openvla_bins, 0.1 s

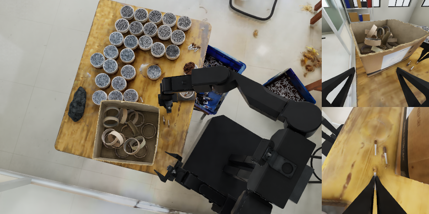R 39 12 1416, 3 69 73, -100 6 -2, 3. L 4 273 1248, -79 -42 44, 53 -84 15, 99. Camera 1413, 0 -16 -99

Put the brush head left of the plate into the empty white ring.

127 128 125 128 128 128 0 128 128 128 128 128 128 253
